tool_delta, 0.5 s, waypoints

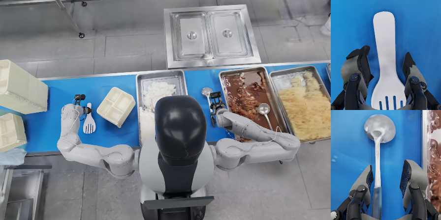R 342 1178 431, -2 68 73, 98 -14 16, 45. L -613 1275 401, -4 94 33, 100 2 7, 49. Camera 1302, -1 95 30, 100 1 0

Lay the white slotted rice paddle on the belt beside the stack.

R500501499500499500502 L532489418500510500501
